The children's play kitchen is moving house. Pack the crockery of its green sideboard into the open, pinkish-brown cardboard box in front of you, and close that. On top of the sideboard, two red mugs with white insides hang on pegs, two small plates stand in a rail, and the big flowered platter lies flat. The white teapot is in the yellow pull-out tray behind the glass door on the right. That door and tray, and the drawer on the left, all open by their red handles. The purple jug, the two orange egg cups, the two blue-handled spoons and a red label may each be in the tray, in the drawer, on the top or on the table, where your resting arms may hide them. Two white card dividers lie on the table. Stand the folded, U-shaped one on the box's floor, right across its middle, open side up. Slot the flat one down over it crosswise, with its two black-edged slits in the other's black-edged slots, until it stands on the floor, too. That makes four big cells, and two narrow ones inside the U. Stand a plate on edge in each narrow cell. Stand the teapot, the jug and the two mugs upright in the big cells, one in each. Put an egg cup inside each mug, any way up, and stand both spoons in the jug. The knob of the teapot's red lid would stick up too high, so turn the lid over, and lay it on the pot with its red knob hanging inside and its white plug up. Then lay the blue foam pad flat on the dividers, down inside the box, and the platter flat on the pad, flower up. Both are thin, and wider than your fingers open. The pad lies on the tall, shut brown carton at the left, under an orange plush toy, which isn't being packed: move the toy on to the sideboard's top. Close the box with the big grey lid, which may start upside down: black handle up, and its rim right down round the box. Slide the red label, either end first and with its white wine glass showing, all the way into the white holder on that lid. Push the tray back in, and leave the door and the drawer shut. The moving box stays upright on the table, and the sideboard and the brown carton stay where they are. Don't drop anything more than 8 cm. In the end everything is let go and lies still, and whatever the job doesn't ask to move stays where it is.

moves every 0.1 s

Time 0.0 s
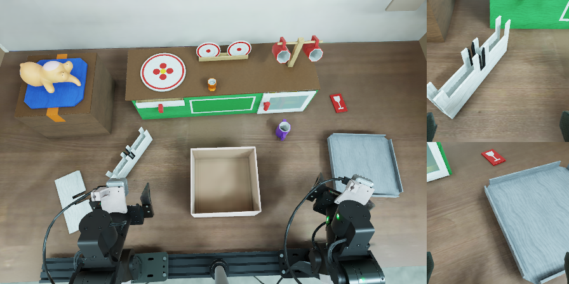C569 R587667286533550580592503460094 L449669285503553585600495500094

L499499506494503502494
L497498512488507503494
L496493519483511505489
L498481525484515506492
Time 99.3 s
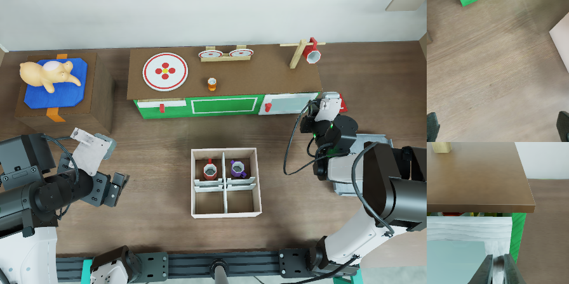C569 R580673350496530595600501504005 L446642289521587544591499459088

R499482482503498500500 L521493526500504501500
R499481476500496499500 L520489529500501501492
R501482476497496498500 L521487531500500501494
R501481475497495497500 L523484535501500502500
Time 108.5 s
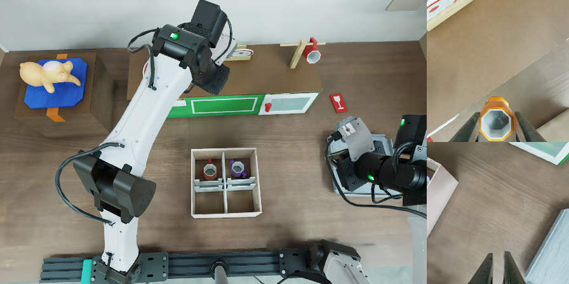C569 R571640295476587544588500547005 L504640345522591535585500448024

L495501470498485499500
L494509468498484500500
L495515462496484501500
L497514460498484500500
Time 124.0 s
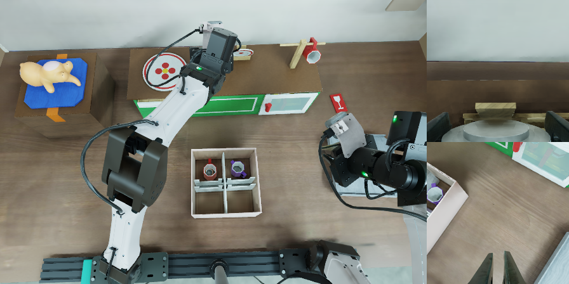C569 R565638299468582547583500556005 L503654382499557582600499502071

R462510511501487512500 L499478498504500498500
R462510511500487511500 L499477497504500498500
R461511509499487512508 L499476496503500499500
R459510511500487512508 L499473495504500499500
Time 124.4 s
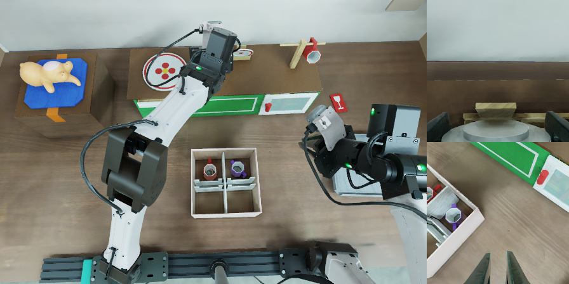C569 R554638304453575547573503568010 L503654382499558582600499502071

R459510510499487512500 L499471495505500498500
R458511509499487512505 L499469494505500498500
R458511509499486512505 L498468493505500499500
R459512508498486511500 L499467492505500499500
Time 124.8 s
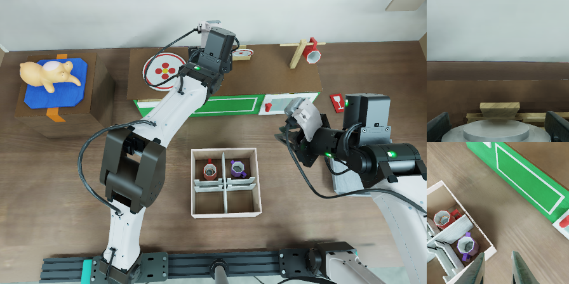C569 R542638309441567544563505577017 L502654382499558582600498502071

R459512508498486511500 L502464491505500498500
R457511508499485511500 L503462489506501498500
R460511506498486510500 L505460489507501498500
R460512506498485510508 L503459484506501498500
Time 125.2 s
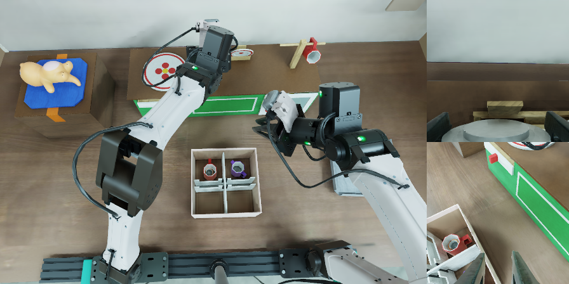C569 R528639315426558536548507588019 L501651381499557582600498502071

R459511507500484511508 L502459481506501498500
R463508506500486510500 L502460481505501498500
R462507505500485511505 L503459483505502491500
R459504507502483512505 L502458483505503485500
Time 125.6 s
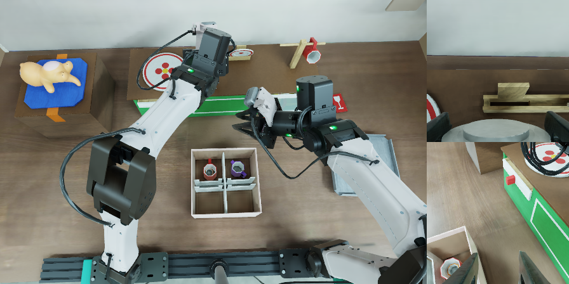C569 R516641319416548526533506594028 L499650375501560580600497502071

R467504505501485510500 L503459486505503484500
R468502503501484510500 L503460484505504480500
R465499504504481512500 L499463481503505477500
R463501504506478514500 L497466476502506474500
